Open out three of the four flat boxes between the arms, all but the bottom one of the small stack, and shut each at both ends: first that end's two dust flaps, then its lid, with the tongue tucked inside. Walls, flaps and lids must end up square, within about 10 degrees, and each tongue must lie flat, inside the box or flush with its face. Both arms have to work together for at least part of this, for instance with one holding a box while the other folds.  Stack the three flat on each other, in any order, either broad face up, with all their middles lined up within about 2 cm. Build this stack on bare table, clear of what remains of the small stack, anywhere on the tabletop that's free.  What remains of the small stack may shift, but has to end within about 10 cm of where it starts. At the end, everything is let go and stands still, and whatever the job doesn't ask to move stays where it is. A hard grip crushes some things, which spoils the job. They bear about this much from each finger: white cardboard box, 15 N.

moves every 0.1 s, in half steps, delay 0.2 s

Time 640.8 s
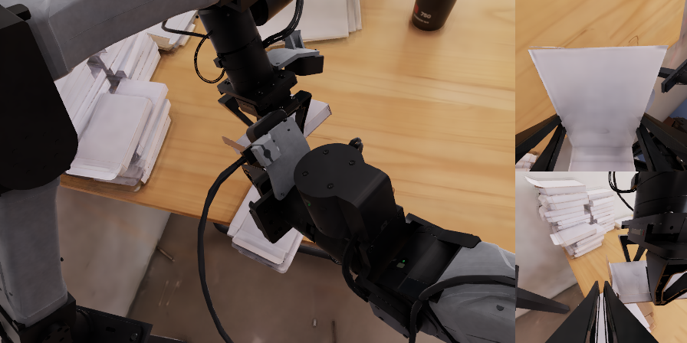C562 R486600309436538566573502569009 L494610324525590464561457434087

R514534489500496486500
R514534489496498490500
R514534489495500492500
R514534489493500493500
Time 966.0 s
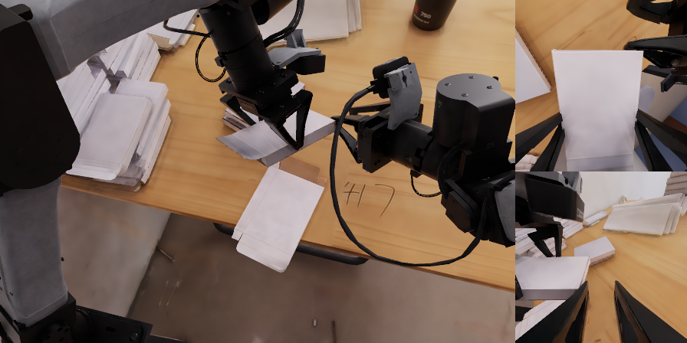C562 R520611334437536569578524558036 L495610324525590464560456433086

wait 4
R512502500
R522502501
R541490483
R557480464
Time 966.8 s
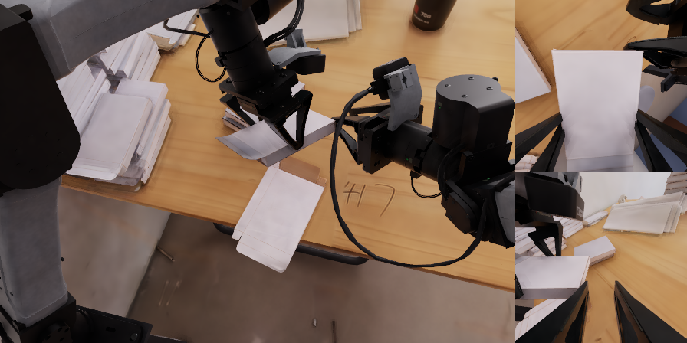C562 R520611334437537569578525558036 L495610324525590464560456433086

R550476466
R519468462506496501500
R492474453504494500500
R469474444
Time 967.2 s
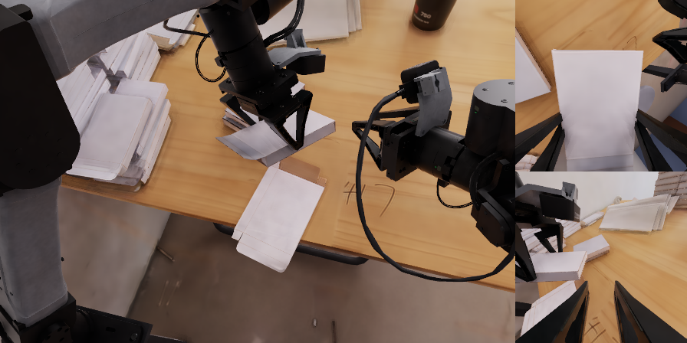C562 R528608329439537570579526555036 L495610324525590464560456433086

R451470446
R446472452
R447478458497504499494
R448482462497508499494
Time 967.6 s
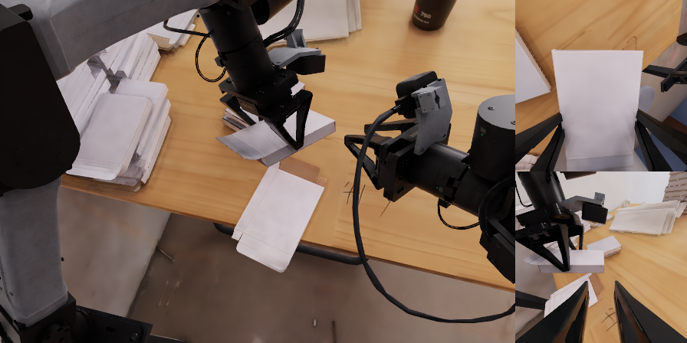C562 R521602319435535568576525560036 L495610324525590464560456433086

R447482465497508499500
R446486470497510499500
R445484476499510498500
R446482482499510498500
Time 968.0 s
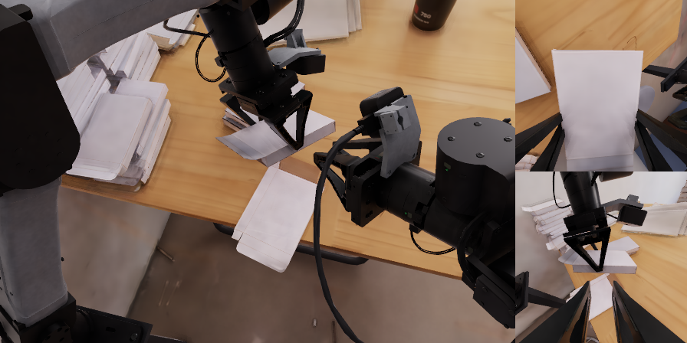C562 R510598310434535566575525561031 L495610324525590464560456433086

R463474497503512501500
R465466513507512503500
R465468520505510504500
R462474519505506504500
